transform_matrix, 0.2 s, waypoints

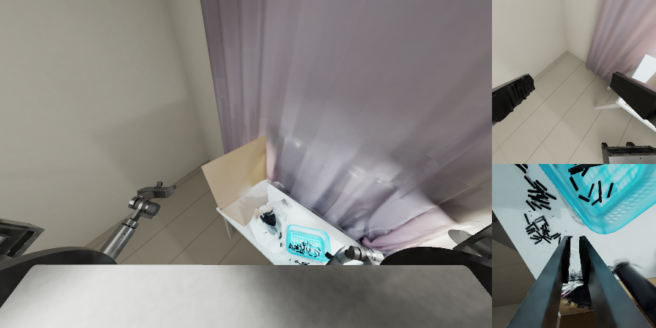R 235 -486 126, 0 0 -100, 59 -81 0, 11. L 634 530 363, 74 0 -67, 0 -100 0, 96. Base. Camera 61 0 1237, 66 1 -75, 0 -100 -1
right matrix: 0.809 0.587 0.001 0.235 0.587 -0.809 -0.003 -0.486 -0.001 0.002 -1.000 0.126; gripper: 0.011
left matrix: 0.675 -0.004 0.738 0.634 -0.003 -1.000 -0.002 0.530 0.738 0.000 -0.675 0.363; gripper: 0.096
base: 0.000 0.000 0.000

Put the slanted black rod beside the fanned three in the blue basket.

right matrix: 0.854 0.521 0.005 0.217 0.521 -0.854 0.006 -0.477 0.007 -0.002 -1.000 0.090; gripper: 0.009
left matrix: 0.675 -0.004 0.738 0.634 -0.003 -1.000 -0.003 0.530 0.738 0.000 -0.675 0.362
